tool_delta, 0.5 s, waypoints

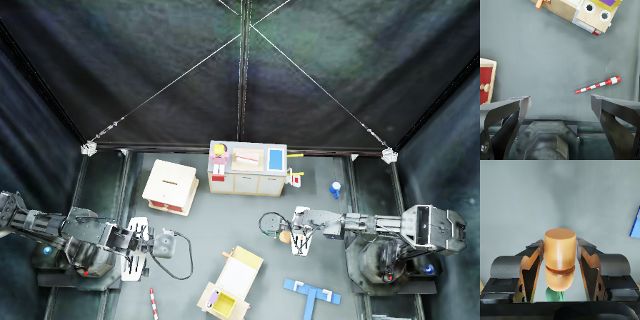R 220 1161 279, 2 100 0, -17 0 -99, 35. L -218 958 181, 25 97 -1, -2 -1 -100, 65. Camera 1245, 2 90 44, 100 -2 0

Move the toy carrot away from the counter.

R574512501500500496465 L500500499500500500500
